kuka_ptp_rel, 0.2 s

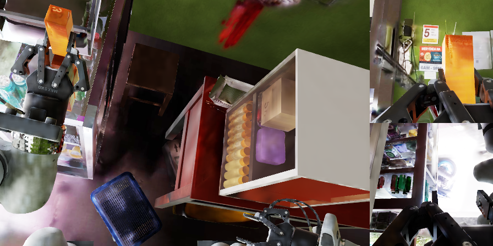R joints -23 -85 -3 -142 52 68 -68, 130 -138 1035, 29 72 -64, -94 35 -4, 54. L joints -71 -80 40 -137 156 148 82, 458 309 1236, 85 -13 50, -17 -98 5, 36. Camera 129 216 1751, 33 -26 -91, 1 -96 27

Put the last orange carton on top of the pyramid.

R: GRIP(53.5)
L: PTP_REL {A1 0.17, A2 -0.19, A3 0.11, A4 -0.43, A5 0.40, A6 -0.17, A7 -0.26}
L: GRIP(0.0)
